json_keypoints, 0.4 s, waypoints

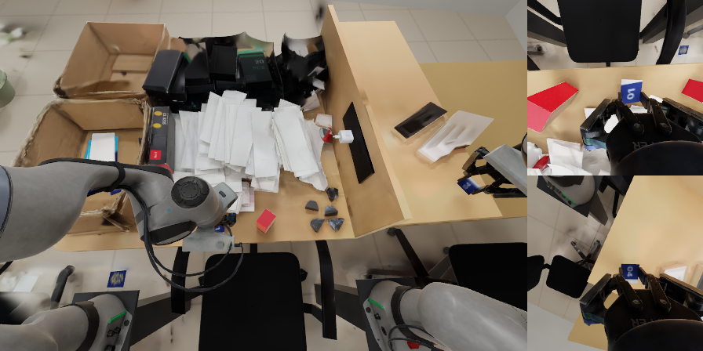R 307 -601 272, -2 0 -100, 86 50 -2, 40. L 268 106 47, 0 1 -100, 2 100 1, 46. Camera 124 -26 793, 40 -4 -92, -4 -100 3
{"right": {"points": [308.9, -600.7, 391.9, 281.0, -615.8, 272.4, 332.5, -585.9, 271.4]}, "left": {"points": [268.5, 105.2, 166.7, 268.9, 138.9, 47.0, 267.8, 73.2, 46.5]}}

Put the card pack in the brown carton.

{"right": {"points": [309.0, -600.9, 391.8, 298.1, -606.1, 271.9, 315.6, -596.0, 271.6]}, "left": {"points": [264.7, 117.7, 173.7, 265.4, 131.4, 53.8, 265.0, 105.6, 53.6]}}
